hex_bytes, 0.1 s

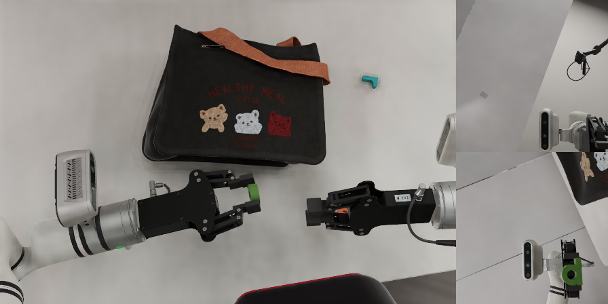R 108 781 137, -100 5 -4, 6 94 -34, 21. L 22 800 162, 97 -13 21, 15 -34 -93, 33. Camera 1038, 0 97 26, 100 0 0

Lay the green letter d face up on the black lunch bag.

8628068698048148026D2800800800800800800FFF
